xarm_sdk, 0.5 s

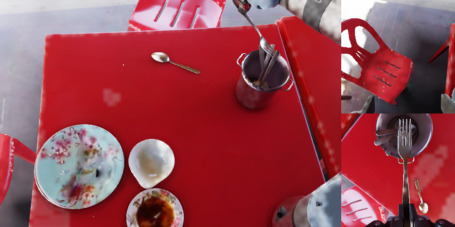R 491 -404 275, 14 8 -99, -48 88 0, 12. L 373 439 430, 47 -1 -88, 0 -100 1, 88. Camera 1 -5 875, 42 -19 -89, -35 -93 4
right.set_servo_cartesian([490.7, -404.3, 275.0, 179.9, 9.1, -151.1])
right.set_gripper_position(115)
left.set_servo_cartesian([372.5, 439.3, 429.6, 179.6, -28.0, 0.2])
left.set_gripper_position(849)

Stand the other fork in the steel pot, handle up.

right.set_servo_cartesian([476.8, -411.9, 260.3, 179.8, 16.1, -151.2])
right.set_gripper_position(0)
left.set_gripper_position(850)
